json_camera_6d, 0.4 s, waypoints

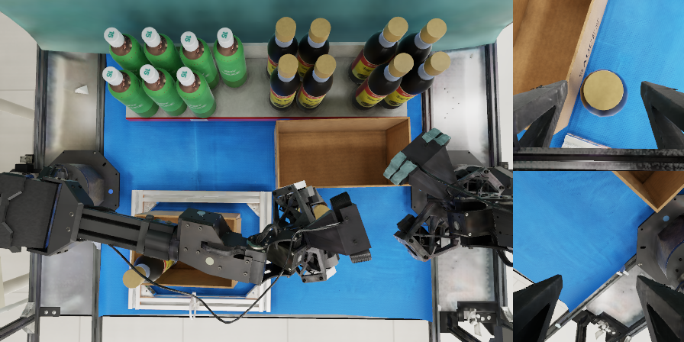R 272 64 542, 1 5 100, 75 -67 3, 54. L 118 83 577, 58 -14 80, 32 95 -6, 53. Camera 870, -2 -6 -100
{"right": {"position": [0.272, 0.064, 0.542], "rotation": [-0.666, -0.745, 0.047, 0.746, -0.665, 0.029], "gripper": 0.054}, "left": {"position": [0.118, 0.083, 0.577], "rotation": [0.751, -0.294, -0.592, 0.320, 0.945, -0.064], "gripper": 0.053}}

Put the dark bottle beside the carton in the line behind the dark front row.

{"right": {"position": [0.213, 0.072, 0.544], "rotation": [-0.626, -0.778, 0.048, 0.780, -0.626, 0.028], "gripper": 0.054}, "left": {"position": [-0.028, 0.137, 0.560], "rotation": [0.731, -0.410, -0.546, 0.485, 0.875, -0.009], "gripper": 0.054}}
